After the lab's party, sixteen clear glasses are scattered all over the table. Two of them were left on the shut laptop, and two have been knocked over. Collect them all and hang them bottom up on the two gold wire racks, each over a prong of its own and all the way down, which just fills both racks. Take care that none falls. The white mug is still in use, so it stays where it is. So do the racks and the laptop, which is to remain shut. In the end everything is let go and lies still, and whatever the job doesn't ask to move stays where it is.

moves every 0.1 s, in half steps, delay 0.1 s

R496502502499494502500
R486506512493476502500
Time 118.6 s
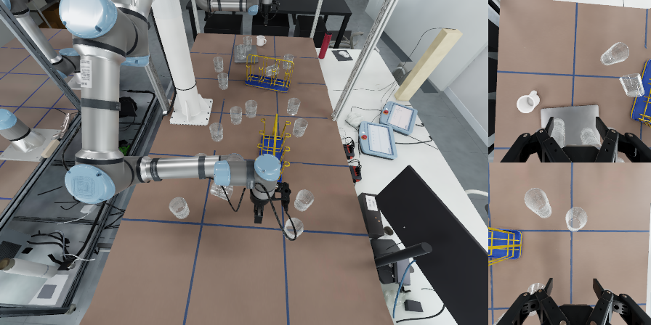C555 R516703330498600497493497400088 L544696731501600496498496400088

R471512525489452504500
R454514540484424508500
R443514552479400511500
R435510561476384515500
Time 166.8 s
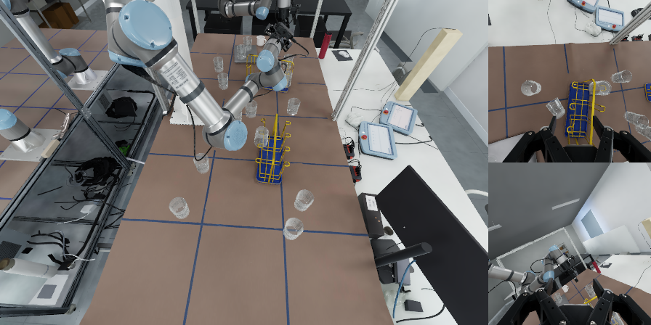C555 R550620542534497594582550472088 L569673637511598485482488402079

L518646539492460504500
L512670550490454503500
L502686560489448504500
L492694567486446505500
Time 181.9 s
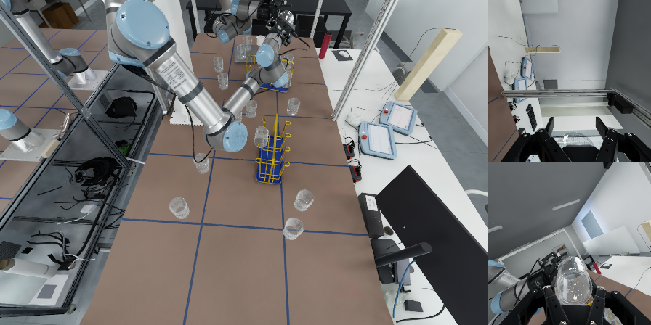C555 R548613538534497594582550471071 L563612562594500466499400497088

hold
R503504500
R510512500495502504490
R523526500490506507490
R540544500482510514490
R555562497477516520490
R569580492469520527490
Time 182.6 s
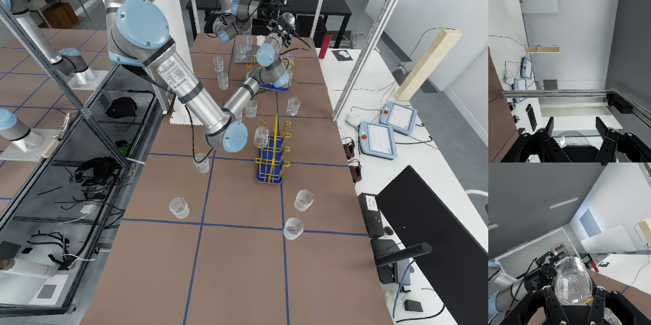C555 R551615538536502593580551468071 L563612562594500466499400497088

R581598484463524532490
R591616474458528538490
R596630460454532543490
R598644444451536548490
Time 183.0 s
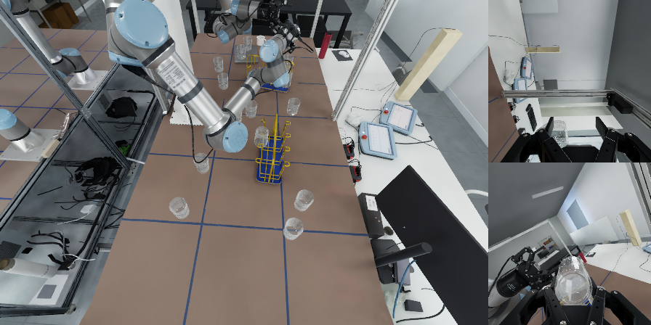C555 R558624537542517589572554456071 L564612562594500466499400497088

R594654426449540554490
R591662408446542557490
R580666390445546561490
R566666374447548563490
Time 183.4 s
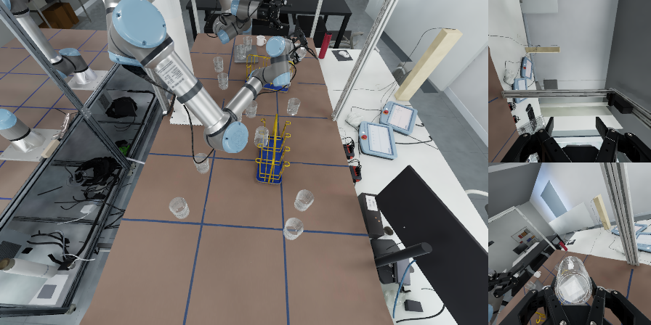C555 R570641530549543576552555435071 L563612562594500466499400497088

R553662359447550565490
R536656348449552567490
R520646339452552566490
R504634334453554568490
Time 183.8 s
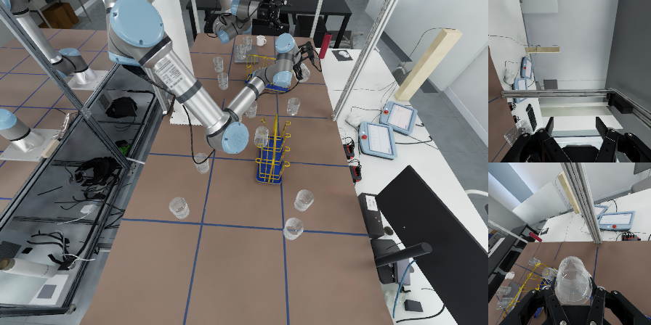C555 R579663513546573550519547414071 L563612562594500466499400497088

R487622333457554566490
R473608335459554564490
R462592342464554560490
R453578351466552557490
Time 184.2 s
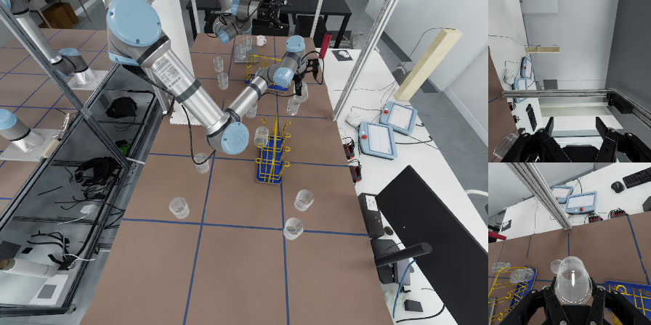C555 R578678493531591526488531406071 L563612562594500466499400497088

R448564364470548552490
R447550379473544548490
R448540394477540540490
R453530413482534534490
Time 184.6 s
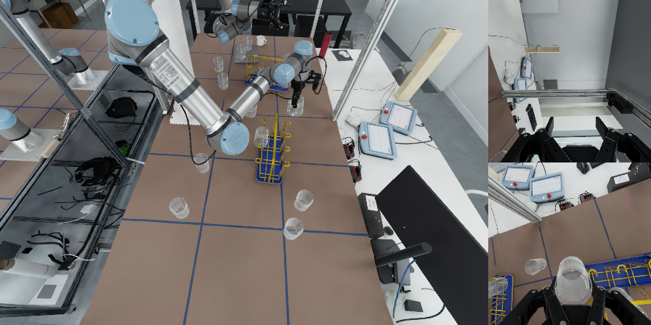C555 R573686478516598511466515407071 L563612562594500466499400497088

R460522431485528526490
R469514451490520520490
R480508470493514512490
R488504483497508508490
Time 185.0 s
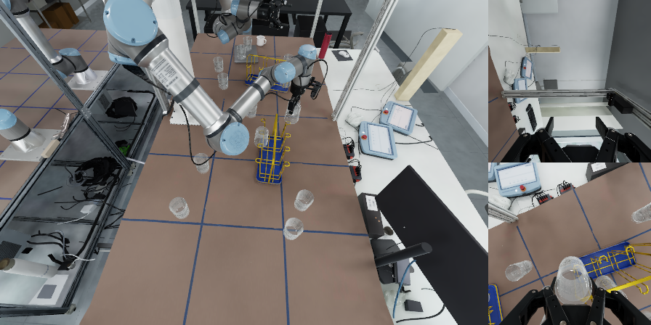C555 R568689468502600501452502412071 L563612562594500466499400497088

R494502491498504503490
R496502495
hold
hold
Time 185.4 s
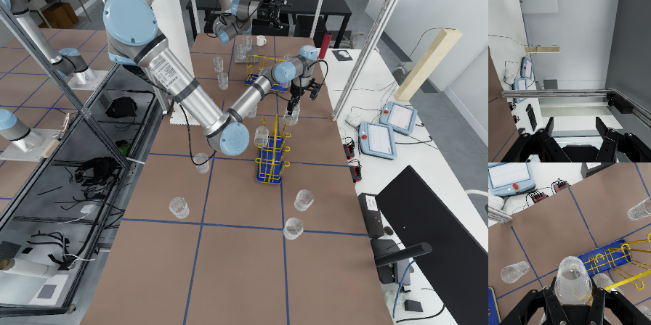C555 R567690466500600500450500414071 L563612562594500466499400497088

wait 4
R494510501 L493502492500508500500
R490522497 L489506484500516500500
R485530496 L486508479500522500500
R487538497 L484510475500526500500
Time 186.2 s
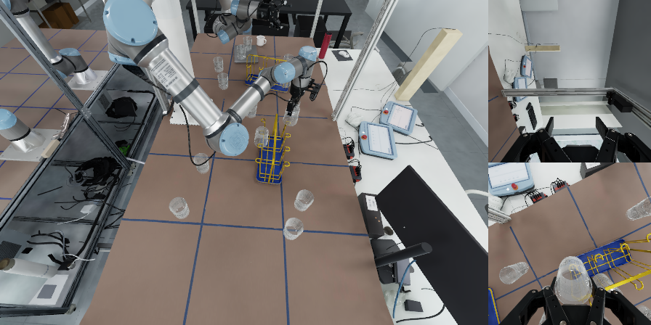C555 R566691466500600500450500414071 L563612561593500463499400497088

R491544498 L482512474500526500500
R494546501 L481512473500528500500
R497546500 L482512474500526500500
R497548500 L481512473500526500500
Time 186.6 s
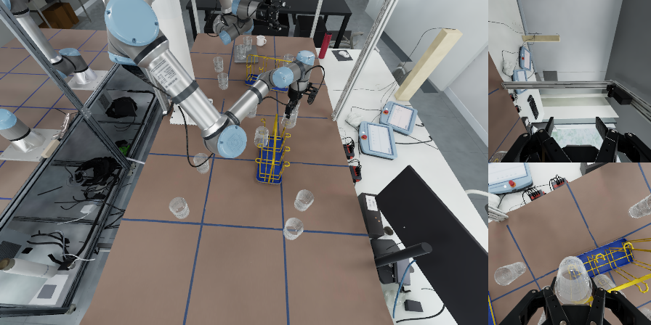C555 R565695465500600500450500414071 L561613558588500453499400498088

R500548500 L481512473500528500500
R500550500 L481512473499528502500
R500546500 L482510474499526502500
R500548500 L482512474499526502500
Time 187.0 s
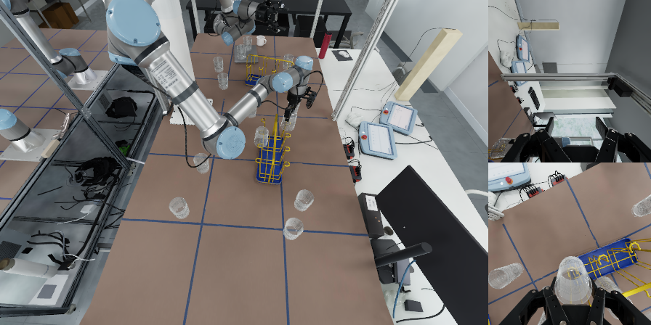C555 R565701465500600500450500414071 L558614554582500443499400498088

R499548502 L482512474500526500500
R499550502 L481512473500528500500
R499546502 L482512474500526500500
R500546500 L482512474500526500500
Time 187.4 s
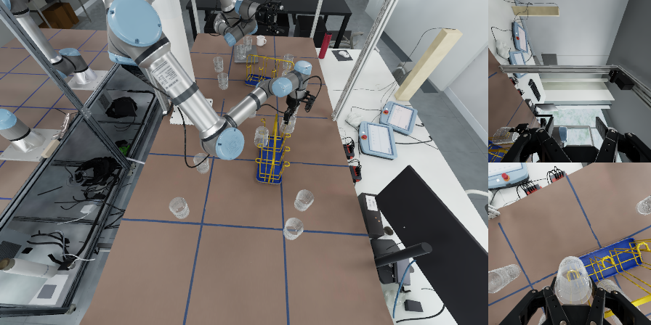C555 R565706465500600500450500414071 L556615551576500435499400499088

R500548500 L481512473500528500500
R500550500 L481510473500528500500
R500546500 L481508473500526500500
R499538502 L481508473500526500500
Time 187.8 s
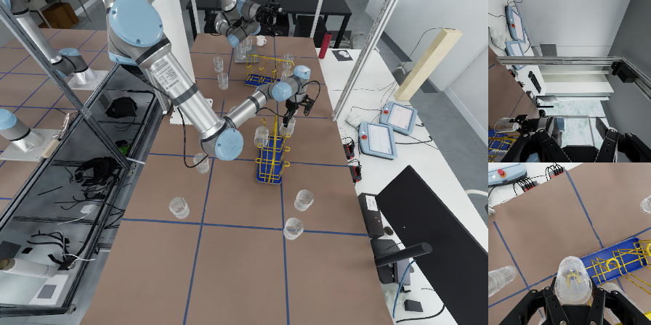C555 R565712465500600500450500414071 L554617548568500426499400499088

R499528502 L481510473499528502500
R499518502 L479510471499528502500
R498512499 L480510470499530502500
R498508499499500502514 L480510470500530500500
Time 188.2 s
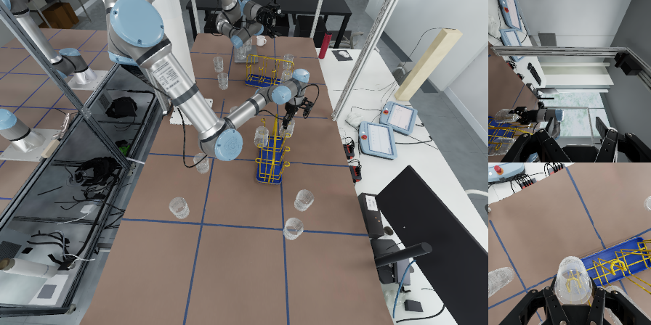C555 R565715465500600500450500414071 L551618544559500419499400499088

R498506499499500502509 L480510470500530500500
R500504500499500502509 L484508478500522500500
R499496502500500500509 L486506479500520500500
R500488503500500500508 L488506483500516500500
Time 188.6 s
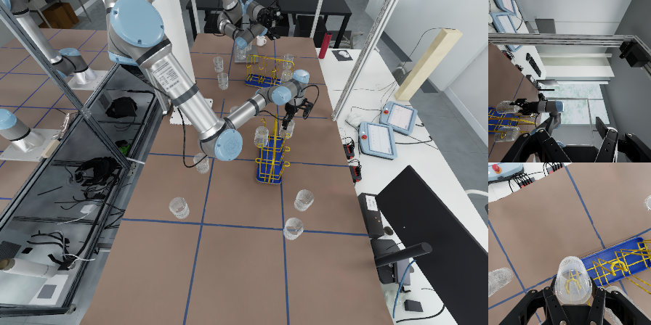C555 R565716465500600499450500414077 L549619541549500413499400499088

R500482503 L489504484500516500500
R500476503 L489504484500514500500
R500474503 L491504486499514502500
R502474501 L491504486499512502500
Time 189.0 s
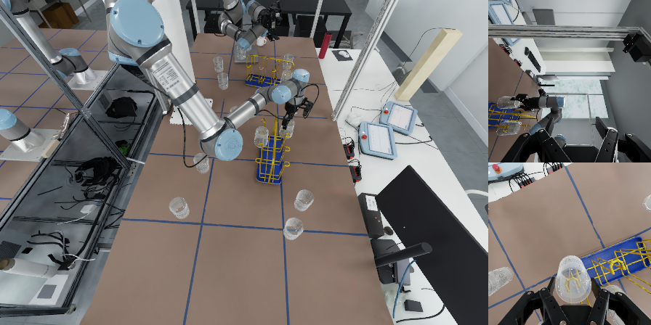C555 R564715465500600499450499414080 L547620539544500410499400499088

R502478501 L494502488499510502500
R502480501 L493502490500510500500
R502480501 L494502491500510500500
R502482501 L494502491500508500500
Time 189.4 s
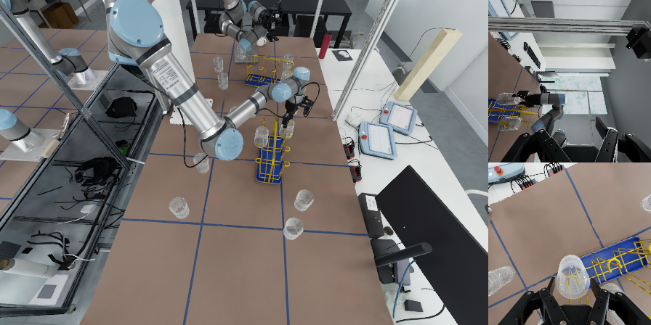C555 R564713465500600499450499414080 L546621538539500408500400500088

R502482501 L496502492500508500500
R502484501 L496502492500508500500
R503484502 L498502493500506500500
R503486502 L498500493500506500500
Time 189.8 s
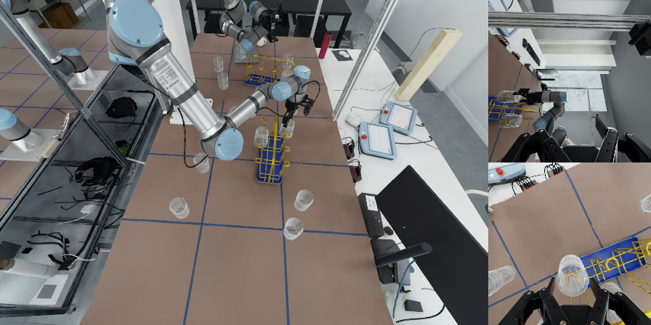C555 R564711465500600499450499414080 L546621537536500407500400500088

R503486502 L498500493
R502486501 L496500495500506500500
R502486501 L496500495
R502486501 L496500495
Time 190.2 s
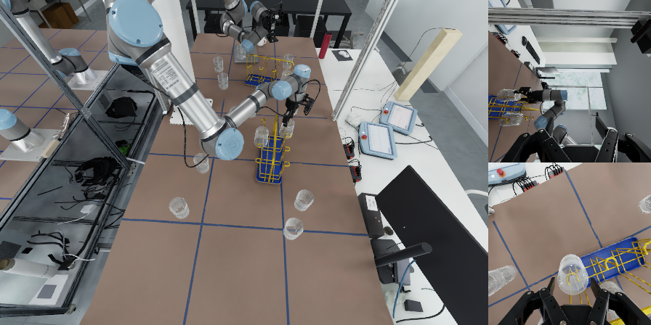C555 R564710465500600499450499414080 L545621536534500406500400500088

R503486500 L496500495500506500500
R503486500 L498500493
R503488500 L498502493
R502488501 L498502493500506500500
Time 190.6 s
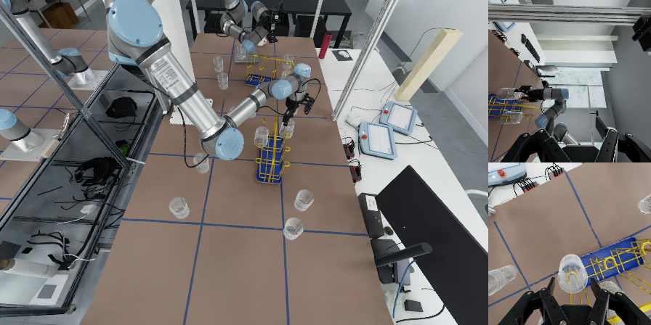C555 R564709465500600499450499414080 L544621536531500405500400500088

R502488501 L498502496
R502490501
R502492501
R502494501
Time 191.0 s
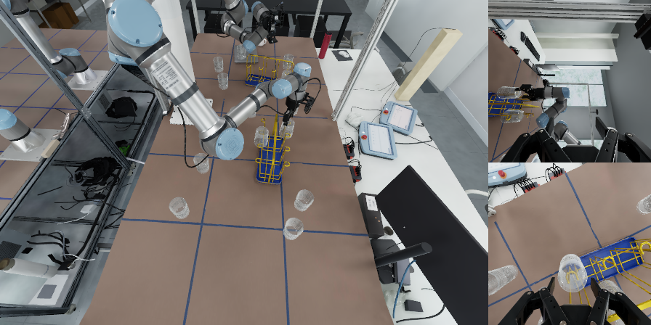C555 R564708465500600499450499414080 L544622535530500404500400499088

R502494501
R502494501
R502496501
hold
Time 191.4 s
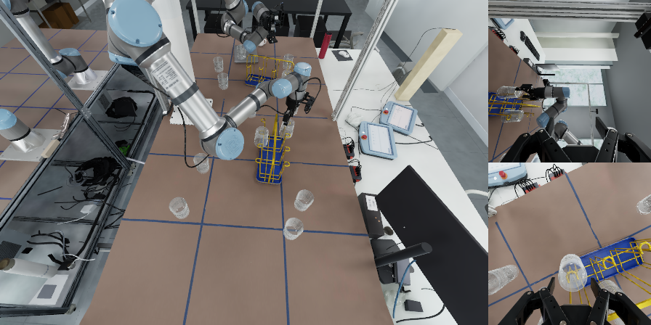C555 R564707465500600499450499414080 L544622535529500404500400500088

hold
R483478525502488501500
R443430577502462501500
R399382622502436501500
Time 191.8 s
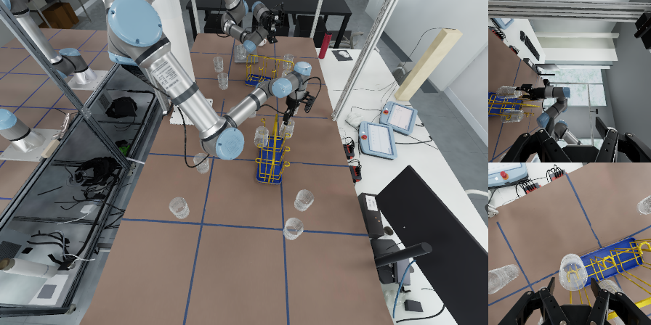C555 R564706466500600500451500413080 L544622535529500404500400500088

R385372631502430501500
R404396603502442501500
R433432564500462503500
R460464535499478502500
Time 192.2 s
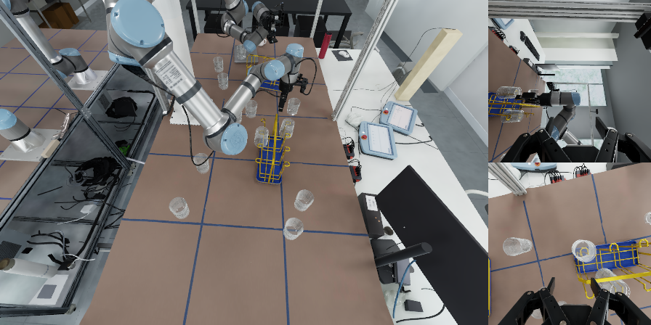C555 R554694479500600500471500404080 L544622535529500404500400500088

R479484517499490502500
R488496509
R494500505
R496502502
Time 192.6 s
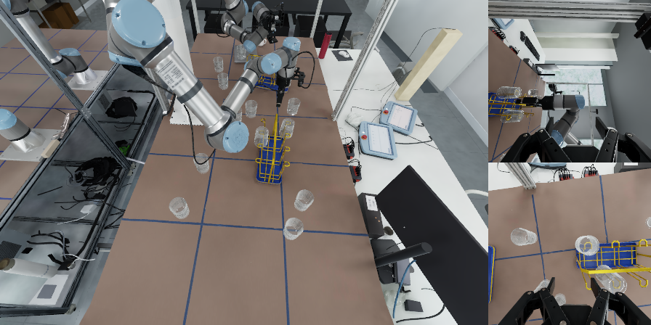C555 R550689483499600500480500402080 L544622535529500404500400500088

hold
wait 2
R489524521500488500500
R453580575503460500500
R398648643504422501500
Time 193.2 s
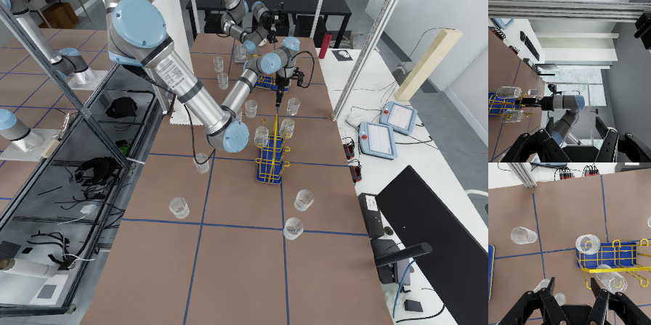C555 R549690484499600500482500402080 L544622535529500404500400500088

R403638633504428501500
R356676672507408500500
R385632631507430500500
R357646647508422499500
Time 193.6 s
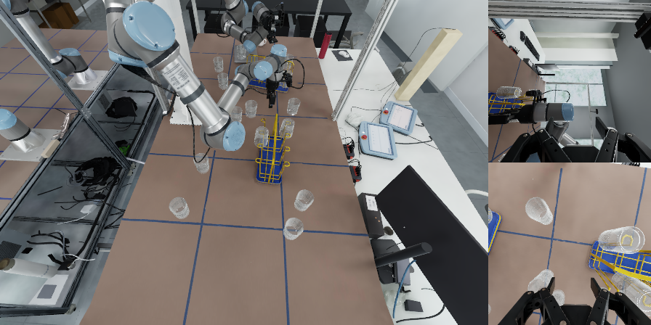C555 R539704498499600501508501400080 L544622535529500404500400500088

R367626627508432499500
R397594595507448500500
R430562562504466501500
R460536532502480501500
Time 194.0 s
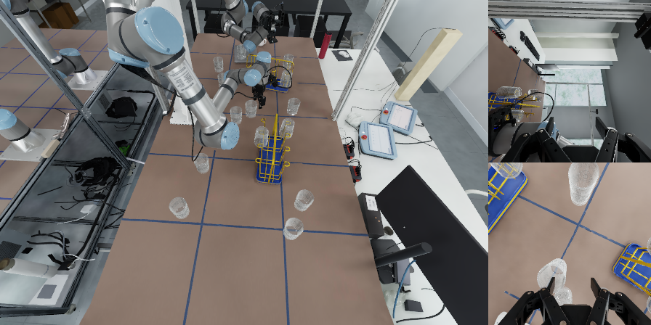C555 R522721516498600505540505408080 L544622535529500404500400500088

R482518514500490500500
R491510506
R498504503
hold
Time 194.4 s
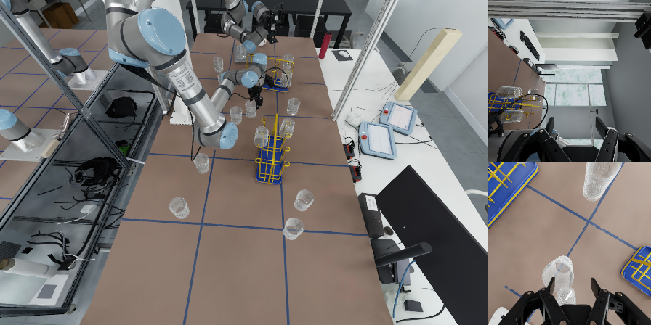C555 R518724519497600505545506411080 L544622535529500404500400500088

hold
hold
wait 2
R501510498500502500460
R501522498500502500460
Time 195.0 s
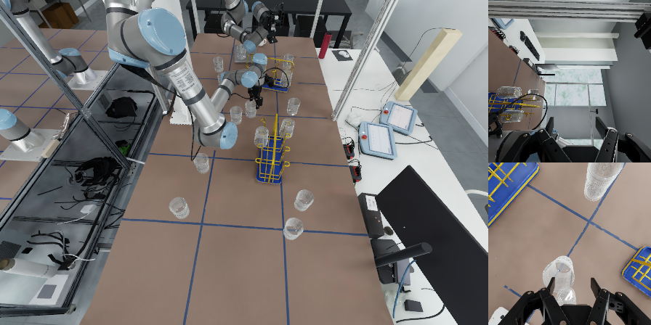C555 R518725519497600505546505411080 L544622535529500404500400500088

R500534500500500500460
R498544499
R496550499500500500463
R494552498500500500479
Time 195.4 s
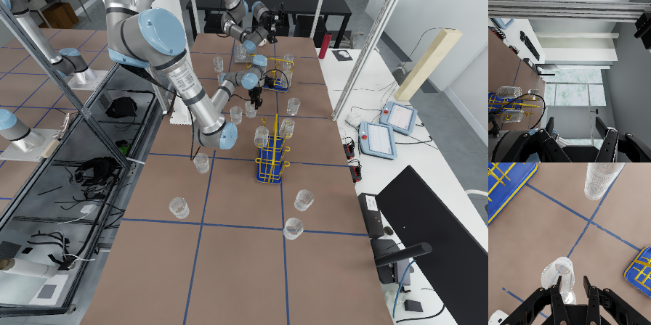C555 R518727519498600505545505411046 L544622535529500404500400500088

R497538498500500500461
R497526498500500500460
R497514498500500500468
R497506498499500502470
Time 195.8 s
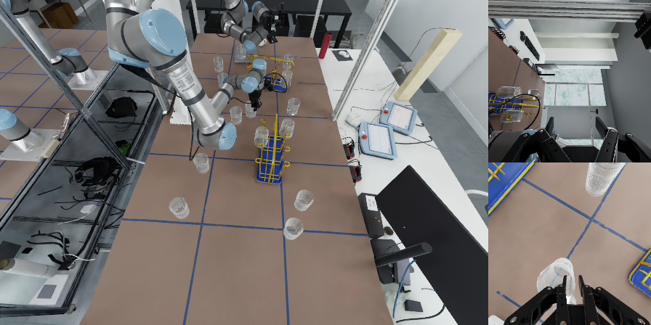C555 R518732520498600505545506411024 L544622535529500404500400500088

R501492498499500502483
R503480500499500502494
R506470502499500502494
R509458504500500500494
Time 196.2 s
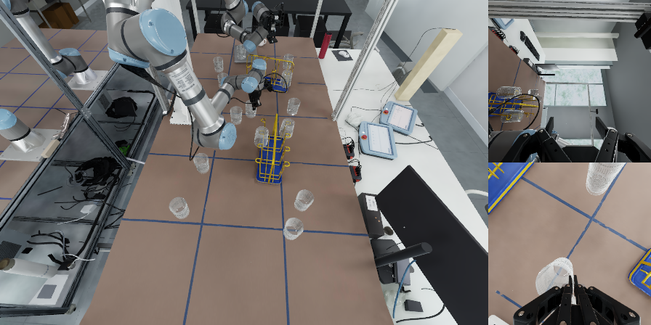C555 R518732519497600505545505411007 L544622535529500404500400500088

R511452509
R511450509
R512450507
R512452507
